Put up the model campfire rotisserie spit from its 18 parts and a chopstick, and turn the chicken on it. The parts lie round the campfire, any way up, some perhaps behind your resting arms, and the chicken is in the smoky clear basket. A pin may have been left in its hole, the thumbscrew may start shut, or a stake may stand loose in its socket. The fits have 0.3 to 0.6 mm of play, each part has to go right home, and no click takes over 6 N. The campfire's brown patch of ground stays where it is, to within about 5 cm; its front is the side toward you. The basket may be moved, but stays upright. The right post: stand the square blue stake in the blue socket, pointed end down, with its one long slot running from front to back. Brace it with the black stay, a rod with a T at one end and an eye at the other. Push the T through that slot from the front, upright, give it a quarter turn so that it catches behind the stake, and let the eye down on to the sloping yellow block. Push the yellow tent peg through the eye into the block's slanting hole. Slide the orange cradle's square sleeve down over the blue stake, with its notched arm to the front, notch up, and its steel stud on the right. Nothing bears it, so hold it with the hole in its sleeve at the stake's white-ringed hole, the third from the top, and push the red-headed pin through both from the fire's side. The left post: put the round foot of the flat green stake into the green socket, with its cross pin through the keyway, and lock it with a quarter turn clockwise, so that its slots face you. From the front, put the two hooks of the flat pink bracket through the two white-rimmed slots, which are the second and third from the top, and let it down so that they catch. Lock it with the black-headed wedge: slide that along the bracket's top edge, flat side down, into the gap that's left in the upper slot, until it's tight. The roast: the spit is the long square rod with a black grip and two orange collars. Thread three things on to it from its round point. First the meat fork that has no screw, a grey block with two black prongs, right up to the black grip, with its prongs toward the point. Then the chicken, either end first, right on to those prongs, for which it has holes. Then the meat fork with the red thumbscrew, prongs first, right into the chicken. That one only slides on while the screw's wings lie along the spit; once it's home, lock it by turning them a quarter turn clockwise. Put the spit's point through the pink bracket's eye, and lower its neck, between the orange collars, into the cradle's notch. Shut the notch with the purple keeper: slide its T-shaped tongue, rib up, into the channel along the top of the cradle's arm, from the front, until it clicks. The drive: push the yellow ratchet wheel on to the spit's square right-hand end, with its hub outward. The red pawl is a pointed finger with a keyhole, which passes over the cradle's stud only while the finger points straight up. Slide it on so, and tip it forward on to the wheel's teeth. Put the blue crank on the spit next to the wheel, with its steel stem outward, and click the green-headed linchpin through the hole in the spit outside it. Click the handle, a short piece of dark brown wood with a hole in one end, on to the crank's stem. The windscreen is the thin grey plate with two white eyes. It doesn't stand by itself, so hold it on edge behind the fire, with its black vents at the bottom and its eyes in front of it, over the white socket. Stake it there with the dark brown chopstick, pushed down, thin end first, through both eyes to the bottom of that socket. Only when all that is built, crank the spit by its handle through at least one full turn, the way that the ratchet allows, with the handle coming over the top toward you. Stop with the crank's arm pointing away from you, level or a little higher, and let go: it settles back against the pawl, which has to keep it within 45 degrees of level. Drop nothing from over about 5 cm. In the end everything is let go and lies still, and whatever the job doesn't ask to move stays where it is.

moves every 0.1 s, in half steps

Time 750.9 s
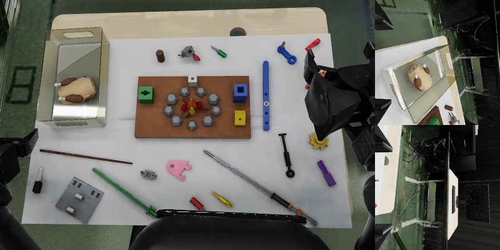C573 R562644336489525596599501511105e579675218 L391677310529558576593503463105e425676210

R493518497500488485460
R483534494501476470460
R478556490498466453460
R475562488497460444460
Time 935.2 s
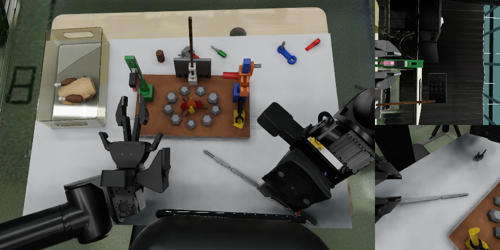C573 R533686269462590480560540569029e619630250 L460660315502476597600499497027e385648230

R551538462531476448500
R551538462529478447500
R538530465522482457500
R527524471517486468500e488482530
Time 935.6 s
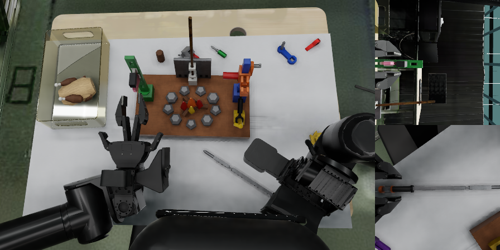C573 R543693263497600497558505581029e617627254 L460660315502475597600499498027e385648230

R512514484509494485500e493482519
R503502493503496495500 Le504506491
Le504506491
hold
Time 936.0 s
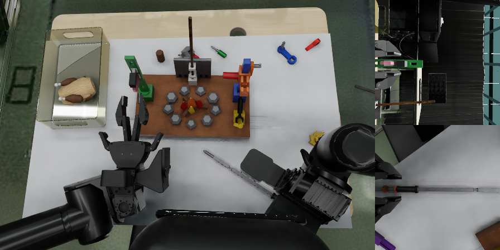C573 R544694261502600499557500582029e617625257 L460660315502476597600499498027e385649229

hold
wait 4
R497514505
R497528512
R497536505
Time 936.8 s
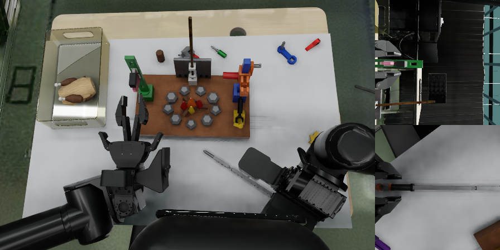C573 R544698263502600500556499583029e616626257 L460660315502475597600499498027e385649229

R500536500e493500510
R500528496e496494509
R502520501
R500510500
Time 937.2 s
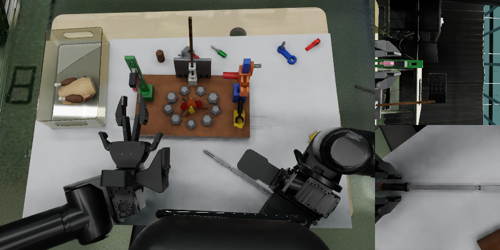C573 R544703263502600500556499583029e615626258 L460660315502475597600499498027e385649229

R501504498
R500502496
hold
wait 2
R501502498498500499472
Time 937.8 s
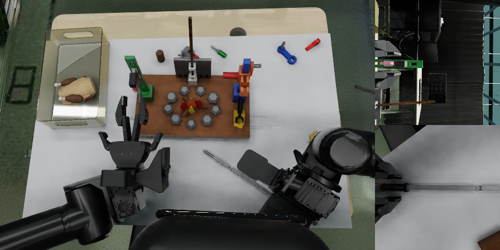C573 R544703263502600499556500583024e615627258 L460660315502475597600499498027e385649229

R501500498498500499472
R500500500500500500482
R499500502500500500488
R499500502500500500488
R500500500500500500488
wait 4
R500480500 L498472495514502513509
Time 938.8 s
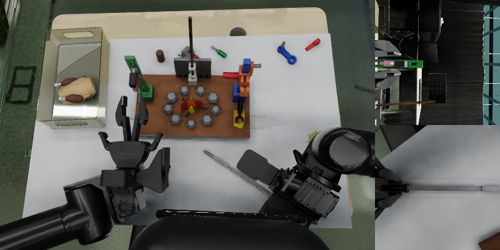C573 R544703262502600499557500582013e615626258 L460659315503474596600501497028e385648229

R500462500 L495444487527506528509
R500446504 L494426480536508541507
R502440505 L500422471542510548500
R502446505 L505432465542512552500
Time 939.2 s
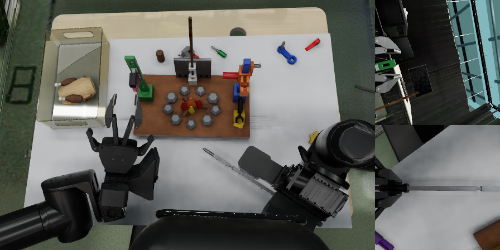C573 R543694262502600498557501582013e616622259 L460647311517455588596527495035e379640229

R502456505e506450511 L509442462542512557500e466434484
R502476505e503456512 L514460460542514557500e472438485
R504488506 L516474457540514556500
R503496503 L518490457538514560500
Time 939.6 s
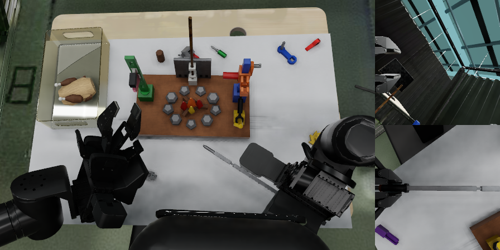C573 R544688263502600499556500583013e616615261 L464638301551445566572569501035e373625226

L519496458538516560500
L517510459539516558500
Re499482506 L514518460539518558500
Re499478506 L509530462539518558500
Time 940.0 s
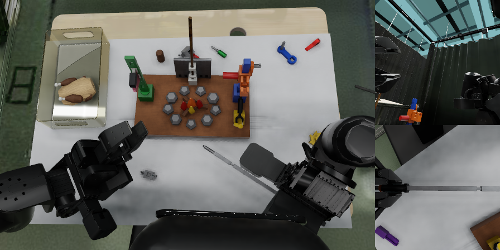C573 R544688262502600498557501582013e616614261 L468641291580458542539591517035e370613224

L503536466542518557500
L499546469540520556500
L496548471540520556500
L490552473543522555500
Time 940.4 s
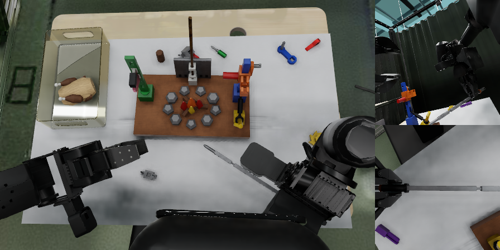C573 R544688263502600499557500582013e616612262 L469651283597486519505591542035e369605223

L487554476544524551500
Re497486505 L482558483545526550500
Re497486505 L479558488545528550500
L478558494547530546500
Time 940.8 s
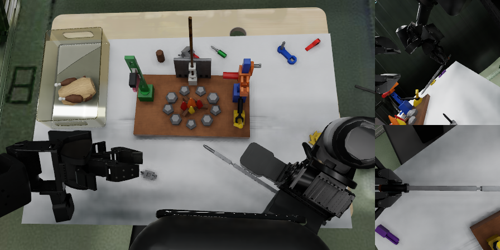C573 R544688263502600499557500582013e616611262 L466663278598519499487570571035e369602223

L478556496549532542500
L478554501548534540500
L480552504548536535500
L486550507549540532500
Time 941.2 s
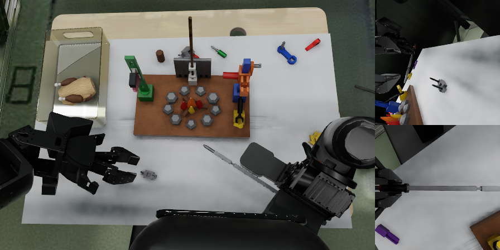C573 R544688263502600499557500582013e616611262 L461676278586549487494537593035e369605225

L489552506548544529500
L493550510546544525500
L497552512544542520500
Re498488504 L500550509532530512500
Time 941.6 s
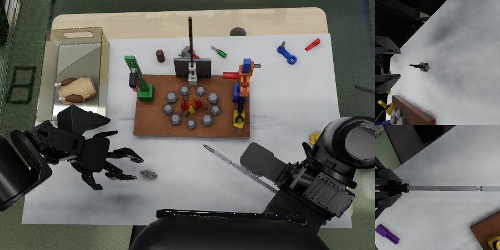C573 R544688263502600499557500582013e616611262 L459686279572567481518508598035e370613228

Re497488505 L500552504518518508500
L498544499506510505500
L498534499e505532498
L497518501e504520495
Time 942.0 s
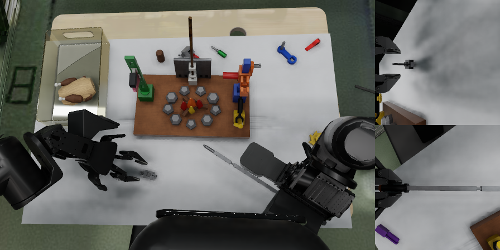C573 R544688263502600499557500582013e616609263 L460695280568571481527501596035e372620229

L499506502
hold
hold
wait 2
L508512497502500501500
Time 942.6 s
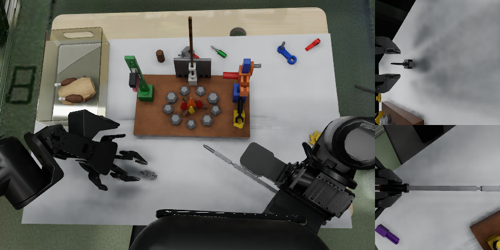C573 R544688263502600499557500582013e616609263 L460696280567571481526501597035e372622229

L518524495504500500500
L525528489
L525526489
L519520493
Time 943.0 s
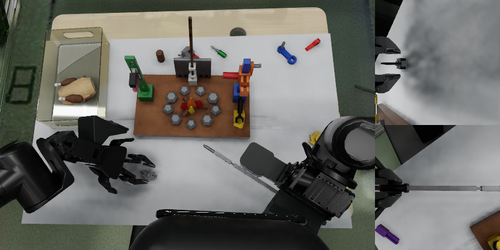C573 R544688263502600499557500582013e616609263 L464700279568571482526499596035e373626229

L513516495
L506508496
L503502497
L500500500
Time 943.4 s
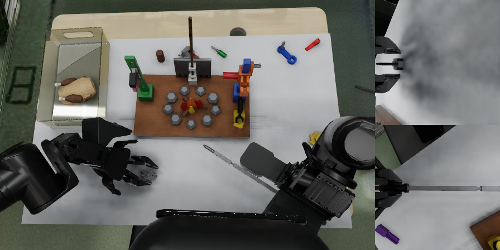C573 R544688263502600499557500582013e616609263 L465702278568572482526499596035e374628229

hold
L500500500500500500465
L500500500500500500465
L500500500500500500476
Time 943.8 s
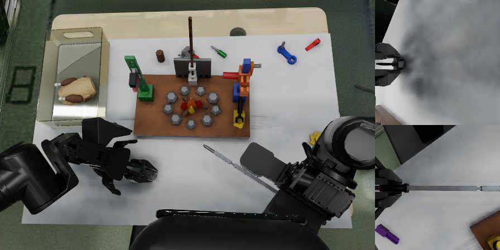C573 R544688263502600499557500582013e616609263 L465702278568571482526499596019e374627229

L500500500500500500481
L500500500500500500481
L500500500500500500481
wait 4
L501480503
L500460504500496500490
L501430516503490499490
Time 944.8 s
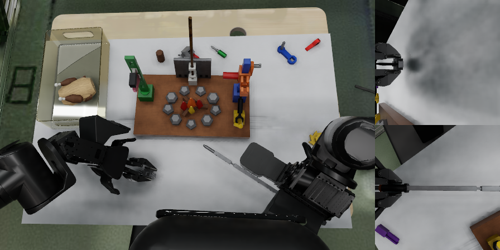C573 R544688263502600499557500582013e616609263 L465697279568571483524500597019e373624229

L503412526504482500490
L507392541503474499490
L510382551500470496490
R474498512494506513490 L508376559496472494490
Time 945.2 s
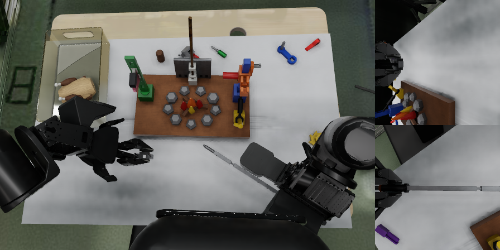C573 R543688263500600498557502582013e616609263 L467676287572569496504502600019e371615230

R449496525488512525490 L506374562492476494490
R427488548488516536490 L509372566487482494490
R413482555484516543490 L511370567482486492490
R410466566486514549490 L509368570480488491490
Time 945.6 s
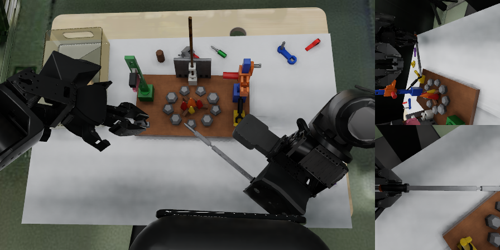C573 R527685271472595488560528575013e615611263 L468651299575566495492517598019e375619241

R409452573487512551490 L507368570478492490490
R416434576489506552490 L508366568474494490490
R424424575492502551490 L507370565469494490490
R437410570496496551490 L506370567468492488490
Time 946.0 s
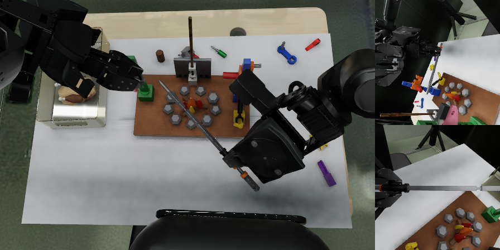C573 R510671284438576481545554571013e614614265 L470625311580558485490538592019e386617262

R447400566496492551490 L506372567469490486490
R462390559499486550490e487518509 L509372566471486482490e544412558
R473384554501482549490e483520512 L509372566474482479490e542410543
R488380541501478547490 L503380565480478477490
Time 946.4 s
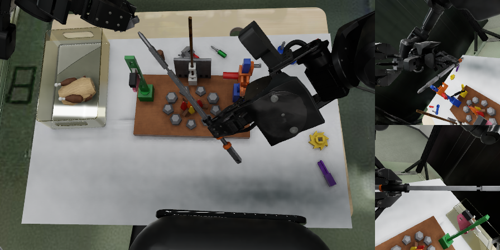C573 R502648294418549470513567574013e611616267 L472600324588543482488557581019e395602274

R500382533502474543490 L507386561484476473490
R509404524505478533490 L509416542489478475490
R511422518505482527490 L511444525494482480490
R507458510503490512490 L510478507497490488490
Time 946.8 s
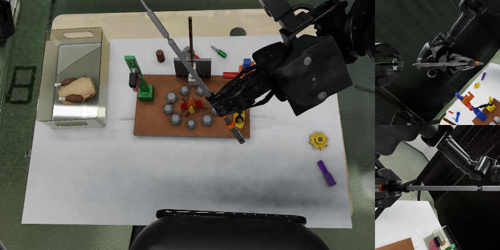C573 R504630297415531457486565575013e609614269 L475585331596529493486564575019e399596277

R501486507 L511500496498496495490e484504488
L506508496e484498488
L500508500
hold
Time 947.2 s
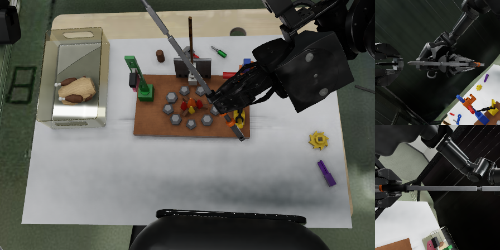C573 R504629298415531457485565575013e609614269 L476585330596527494487565575019e397596275

hold
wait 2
L495500496503498499506
L492500494503496497500
L496504494
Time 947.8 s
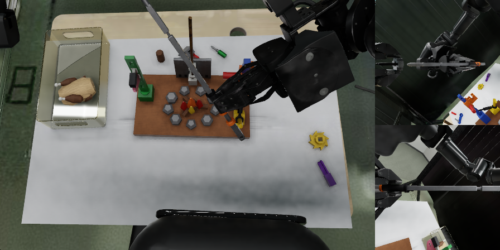C573 R504629298415531457486565575013e609614269 L475585330596527496486564576020e395597274

L503508495e483490483
L507508494e483484483
L504514495
L507512494
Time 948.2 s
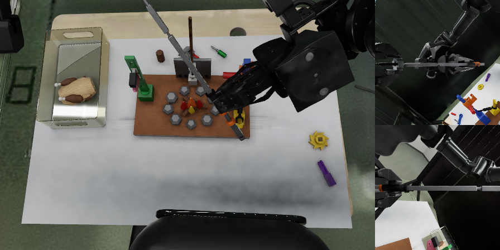C573 R504629298415531457486565575013e609614269 L476586329596526496486564576020e393596271

L504510495
L504510495e490490489
L504510495e488488488
L505512494
